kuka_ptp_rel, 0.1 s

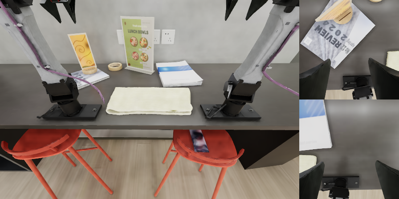R joints -11 85 111 -87 -5 -11, 274 -368 312, 49 -1 -87, 1 -100 2, 87. L joints 13 85 109 -85 6 13, 278 371 304, 49 0 -87, -4 -100 -2, 64. Camera -328 2 343, 77 1 -64, 1 -100 0

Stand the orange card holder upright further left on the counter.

L: PTP_REL {A1 2.51, A2 0.73, A3 -0.68, A4 0.79, A5 3.75, A6 5.38}
L: GRIP(62.7)
